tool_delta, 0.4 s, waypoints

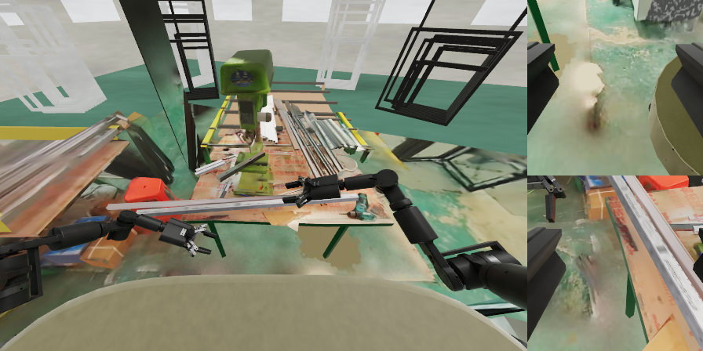R 91 531 447, -87 45 20, 22 -1 97, 64. L -226 738 330, 86 50 -10, -12 1 -99, 58. Base. Camera 870, 0 70 72, 100 0 0

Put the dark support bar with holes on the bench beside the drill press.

R500500500500500500502 L500500500500500500502 B520505498
